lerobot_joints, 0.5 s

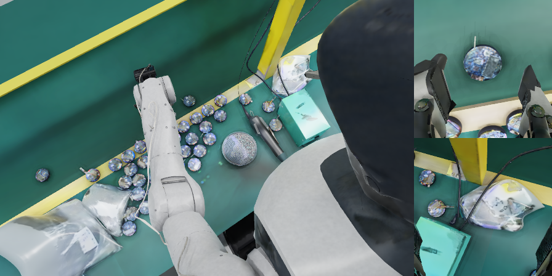R joints -109 -77 123 -134 -52 -29 63, 350 -342 212, 76 22 -61, 29 -96 2, 121. L joints 41 -91 -62 -48 71 6 -66, 558 114 37, 29 -7 -95, -24 -97 0, 66. Camera 102 214 1019, 26 -17 -95, -54 -84 0
{"right_j1.pos": -109.3, "right_j2.pos": -77.4, "right_j3.pos": 123.5, "right_j4.pos": -133.5, "right_j5.pos": -52.0, "right_j6.pos": -29.3, "right_j7.pos": 62.7, "right_grip.pos": 100, "left_j1.pos": 40.9, "left_j2.pos": -90.9, "left_j3.pos": -62.3, "left_j4.pos": -47.5, "left_j5.pos": 70.7, "left_j6.pos": 5.9, "left_j7.pos": -66.3, "left_grip.pos": 55}

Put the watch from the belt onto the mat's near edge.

{"right_j1.pos": -109.3, "right_j2.pos": -77.4, "right_j3.pos": 123.5, "right_j4.pos": -133.5, "right_j5.pos": -52.0, "right_j6.pos": -29.3, "right_j7.pos": 62.7, "right_grip.pos": 100, "left_j1.pos": 41.1, "left_j2.pos": -97.8, "left_j3.pos": -58.7, "left_j4.pos": -51.8, "left_j5.pos": 74.1, "left_j6.pos": 14.4, "left_j7.pos": -71.1, "left_grip.pos": 65}
